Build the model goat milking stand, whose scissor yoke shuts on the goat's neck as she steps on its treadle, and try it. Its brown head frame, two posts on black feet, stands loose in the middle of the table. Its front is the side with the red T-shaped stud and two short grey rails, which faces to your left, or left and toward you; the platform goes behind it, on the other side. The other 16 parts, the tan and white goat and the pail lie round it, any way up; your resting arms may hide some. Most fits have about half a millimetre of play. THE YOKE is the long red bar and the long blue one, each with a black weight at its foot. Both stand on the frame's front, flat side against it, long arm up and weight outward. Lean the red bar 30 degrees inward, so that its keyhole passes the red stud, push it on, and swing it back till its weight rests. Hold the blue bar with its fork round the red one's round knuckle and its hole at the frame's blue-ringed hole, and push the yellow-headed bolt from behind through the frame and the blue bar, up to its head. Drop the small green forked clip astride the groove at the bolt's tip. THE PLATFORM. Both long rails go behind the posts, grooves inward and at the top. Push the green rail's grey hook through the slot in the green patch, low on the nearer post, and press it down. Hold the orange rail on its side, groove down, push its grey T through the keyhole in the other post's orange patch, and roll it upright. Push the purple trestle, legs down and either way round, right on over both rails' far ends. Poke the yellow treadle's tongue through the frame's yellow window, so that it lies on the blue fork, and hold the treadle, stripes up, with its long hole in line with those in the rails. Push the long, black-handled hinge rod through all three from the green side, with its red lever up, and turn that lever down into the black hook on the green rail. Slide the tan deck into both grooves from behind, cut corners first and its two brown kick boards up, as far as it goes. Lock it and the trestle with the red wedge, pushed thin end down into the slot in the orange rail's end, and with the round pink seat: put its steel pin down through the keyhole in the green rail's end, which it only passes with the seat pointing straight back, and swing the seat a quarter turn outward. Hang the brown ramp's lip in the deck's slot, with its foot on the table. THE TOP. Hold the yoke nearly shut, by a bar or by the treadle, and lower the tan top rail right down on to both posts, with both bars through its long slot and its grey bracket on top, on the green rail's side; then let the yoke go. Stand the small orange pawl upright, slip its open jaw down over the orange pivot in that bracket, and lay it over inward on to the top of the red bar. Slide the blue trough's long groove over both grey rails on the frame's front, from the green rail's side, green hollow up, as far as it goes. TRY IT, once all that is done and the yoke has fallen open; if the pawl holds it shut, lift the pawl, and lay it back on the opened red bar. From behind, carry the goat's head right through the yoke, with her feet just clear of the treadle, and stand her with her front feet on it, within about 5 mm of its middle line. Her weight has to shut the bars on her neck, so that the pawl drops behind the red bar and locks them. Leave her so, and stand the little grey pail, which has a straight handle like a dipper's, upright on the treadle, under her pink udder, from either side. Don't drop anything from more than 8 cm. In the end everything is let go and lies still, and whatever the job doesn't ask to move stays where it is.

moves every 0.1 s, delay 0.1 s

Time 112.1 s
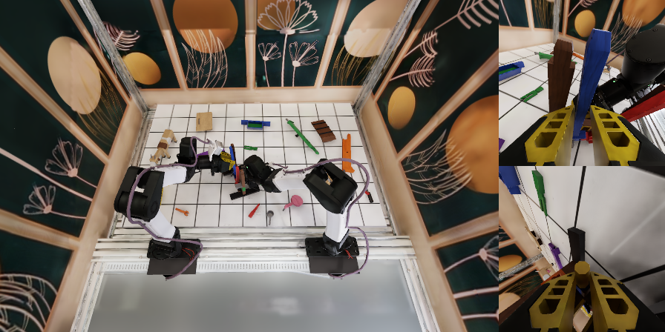C560 R489735372455570555523569431016 L483707372596522518524471407017

R503500501 L469488504507495501500
R503500501 L472487505507494501500
R503500501 L482487504509495501500
R503500501 L491489504510497502500
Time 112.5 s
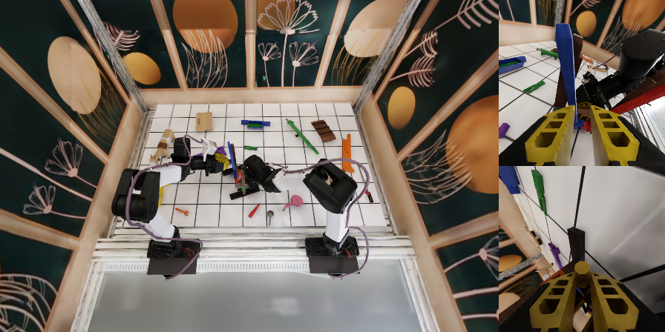C560 R489735372455570555523568431016 L477706372596522518525467409017

R503500501 L492491505510496502500
R503500501 L493491505510496502500
R503500501 L493490506510496502500
R503500501 L494492505509496502500
